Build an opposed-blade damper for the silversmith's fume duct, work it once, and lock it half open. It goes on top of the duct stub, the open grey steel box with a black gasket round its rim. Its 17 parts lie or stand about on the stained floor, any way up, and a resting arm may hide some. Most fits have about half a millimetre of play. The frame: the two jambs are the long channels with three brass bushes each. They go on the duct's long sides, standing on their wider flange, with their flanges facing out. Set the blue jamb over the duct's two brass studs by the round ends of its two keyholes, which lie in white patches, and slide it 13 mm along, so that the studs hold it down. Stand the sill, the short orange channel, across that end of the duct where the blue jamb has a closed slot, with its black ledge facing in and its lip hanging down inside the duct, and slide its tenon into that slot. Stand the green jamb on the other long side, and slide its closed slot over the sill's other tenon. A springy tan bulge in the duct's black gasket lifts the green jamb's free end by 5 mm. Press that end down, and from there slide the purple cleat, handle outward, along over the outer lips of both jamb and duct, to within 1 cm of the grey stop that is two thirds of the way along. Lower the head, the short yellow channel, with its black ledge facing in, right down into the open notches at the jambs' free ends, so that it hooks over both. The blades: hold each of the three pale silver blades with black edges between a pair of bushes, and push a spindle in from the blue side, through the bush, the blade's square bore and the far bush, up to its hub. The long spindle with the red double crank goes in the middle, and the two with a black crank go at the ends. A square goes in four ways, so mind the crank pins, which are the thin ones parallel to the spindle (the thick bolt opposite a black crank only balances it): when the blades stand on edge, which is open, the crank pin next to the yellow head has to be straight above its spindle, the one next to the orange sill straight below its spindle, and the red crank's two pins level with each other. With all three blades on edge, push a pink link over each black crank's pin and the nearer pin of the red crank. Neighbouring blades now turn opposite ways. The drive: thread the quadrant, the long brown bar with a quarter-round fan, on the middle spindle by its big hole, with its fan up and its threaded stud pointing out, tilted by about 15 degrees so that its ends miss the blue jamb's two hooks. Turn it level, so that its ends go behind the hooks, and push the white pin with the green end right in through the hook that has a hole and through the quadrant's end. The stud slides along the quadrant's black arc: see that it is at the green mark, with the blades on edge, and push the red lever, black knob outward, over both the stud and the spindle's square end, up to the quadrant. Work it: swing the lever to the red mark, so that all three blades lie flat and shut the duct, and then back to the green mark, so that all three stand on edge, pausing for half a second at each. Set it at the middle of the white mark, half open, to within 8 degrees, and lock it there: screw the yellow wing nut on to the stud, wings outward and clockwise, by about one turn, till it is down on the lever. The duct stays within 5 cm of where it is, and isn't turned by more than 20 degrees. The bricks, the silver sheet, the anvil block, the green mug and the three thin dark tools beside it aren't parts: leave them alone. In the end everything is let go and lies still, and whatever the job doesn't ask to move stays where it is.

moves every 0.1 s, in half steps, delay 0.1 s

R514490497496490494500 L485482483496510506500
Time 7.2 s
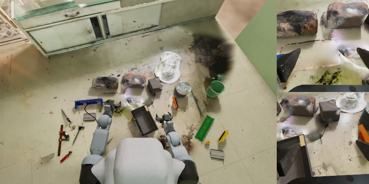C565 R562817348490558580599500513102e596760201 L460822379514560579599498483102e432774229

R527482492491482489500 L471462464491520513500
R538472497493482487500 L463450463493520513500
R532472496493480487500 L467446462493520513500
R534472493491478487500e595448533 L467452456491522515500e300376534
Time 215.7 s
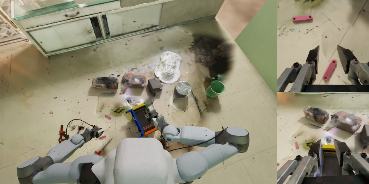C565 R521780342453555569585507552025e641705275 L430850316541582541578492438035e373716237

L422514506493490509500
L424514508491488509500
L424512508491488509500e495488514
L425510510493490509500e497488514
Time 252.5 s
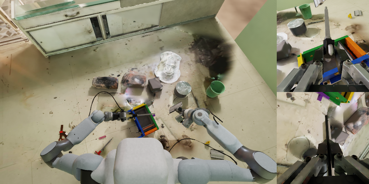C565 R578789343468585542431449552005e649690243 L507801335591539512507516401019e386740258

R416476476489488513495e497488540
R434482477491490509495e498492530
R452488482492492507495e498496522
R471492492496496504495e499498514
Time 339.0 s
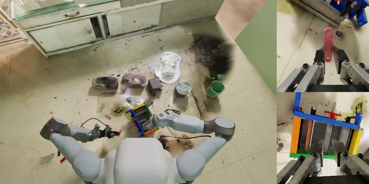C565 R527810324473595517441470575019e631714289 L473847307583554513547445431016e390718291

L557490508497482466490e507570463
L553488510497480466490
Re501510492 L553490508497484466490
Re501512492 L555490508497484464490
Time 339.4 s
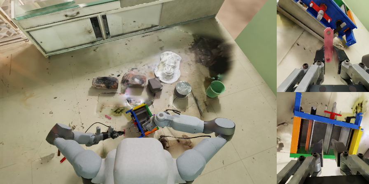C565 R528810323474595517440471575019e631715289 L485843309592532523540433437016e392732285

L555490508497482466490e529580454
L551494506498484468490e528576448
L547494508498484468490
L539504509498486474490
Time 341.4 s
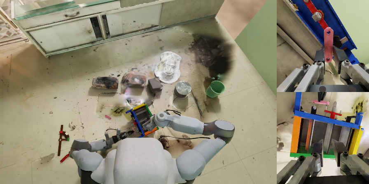C565 R527810323474595517441470575019e632718286 L503849313592501539524420445016e412762268

hold
hold
hold
hold
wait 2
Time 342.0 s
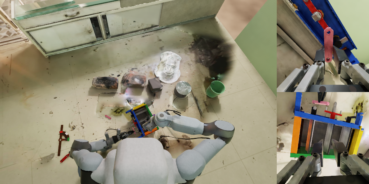C565 R527810323474595517441470575019e632719286 L503849313592501539524420445016e413763268

L500500502502498498490
hold
L504502502
L506500506
L509500507e507508489
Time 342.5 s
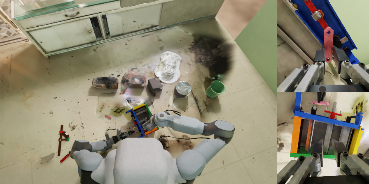C565 R527810323474595517441470575019e632719286 L503849313592500540524420445016e413763267

L509498507e507508487
L505500508
L506500504
L510500503
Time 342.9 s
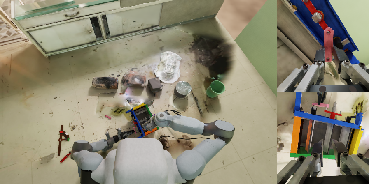C565 R527810323474595517441470575019e632719286 L505849314592500540524420445016e414764266

L512500505
L514498505
L517500507e512510493
L512498503e509508489
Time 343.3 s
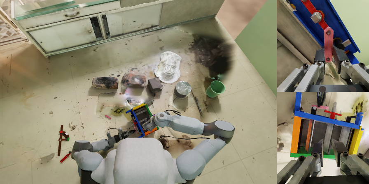C565 R527810323474595517441470575019e632719286 L507849315592500539524420445016e414764266

L508496503
L506498502
L504496502
L504496502
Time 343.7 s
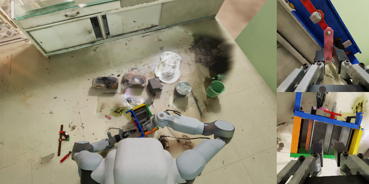C565 R527810323474595517441470575019e632719286 L508849315592500540524420445016e415765265

L504498502
L504498502
L504496502
L504496502
L504498502
L500500500
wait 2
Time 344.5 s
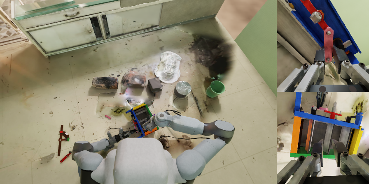C565 R527810323474595517441470575019e632719286 L508849315592500540524420445016e415765265

hold
hold
L500500500500500500517
L500500500500500500517
L500500500500500500514
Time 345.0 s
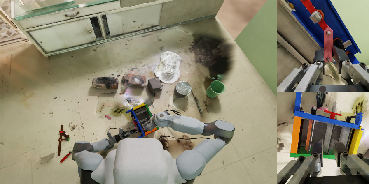C565 R527810323474595517441470575019e632719286 L508849315592500540523420445028e415765265

hold
hold
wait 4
L492500497
L483500493
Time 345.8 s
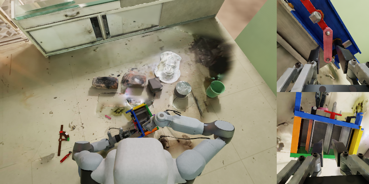C565 R527810323474595517441470575019e632719286 L508849315592500540523420445031e414764265

L471490488
L465482483
L473440490502502504500
L488404497502506506500
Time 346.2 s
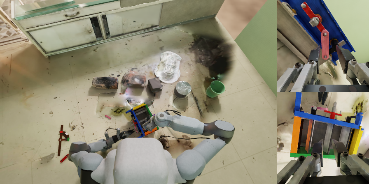C565 R527810323474595517441470575019e632719286 L501845313592502540526421445031e407759265

L485410513509516511500
L481446517514524519500e442432523
L468482527516526525500e462446523
L462496531518524525500
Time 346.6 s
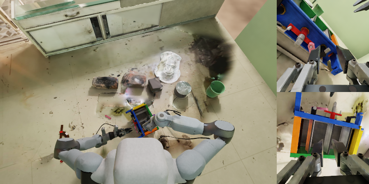C565 R527810323474595517441470575019e632719286 L496834315596512526526429435031e393745270

L462506531518524527500
L458512527516524529500
L458514527516524527500
L460516529516524527500
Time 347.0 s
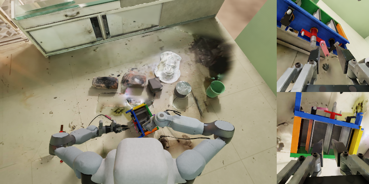C565 R527810323474595517441470575019e632719286 L488836320596528511525442422031e390737275

L458520529516524527500
L454518532516524527500
L454520530516524529500
L456520531518524529500
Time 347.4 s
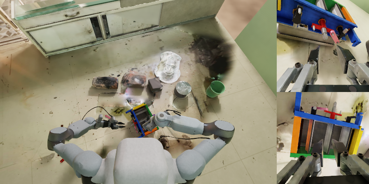C565 R527810323474595517441470575019e632719286 L480840325589545498520456413031e389731281

L458518529518524527500
L458520529516524527500
L460520529516524527500
L462518531516524527500
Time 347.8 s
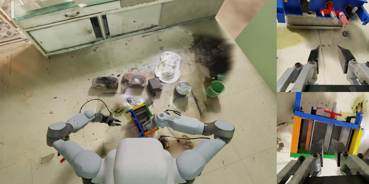C565 R527810323474595517441470575019e632719286 L471845329577563489511470405031e390726287

L462518529516524527500
L464518529516526525500
L464518527516526525500
L460518529516526527500
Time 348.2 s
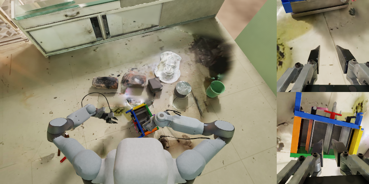C565 R527810323474595517441470575019e632719286 L463849334561577484498482402031e392722292

L460518527516524527500
L464516527516526527500
L464518525516526527500
L466516527516526525500
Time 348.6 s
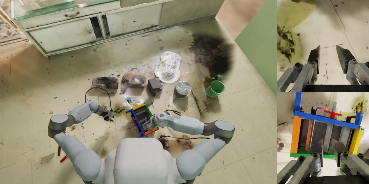C565 R527810323474595517441470575019e632719286 L454853340542590485483491402031e394719297

L466518525516526525500
L466518525516524525500
L470516522514522523500
L471514520512522521500
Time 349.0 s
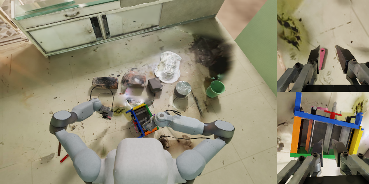C565 R527810323474595517441470575019e632719286 L445857345522597489467497405031e397716301

L475512518512520519500
L479510516511516515500
L490506507505510508500
L492506507505508508500e511494513
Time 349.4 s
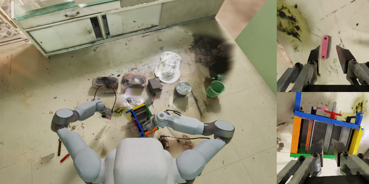C565 R527810323474595517441470575019e632719286 L441859347511599493458499409031e399715304

L487506511507510510500
L489506509505508508500
L492506507505506508500
L491506509505508508500
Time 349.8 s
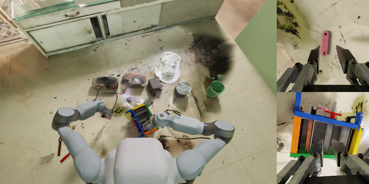C565 R527810323474595517441470575019e632719286 L438860349505600497454499411031e401715305

L494504506502508506500
L493504509504506506500
L489504511505506508500
L494504504502506504500
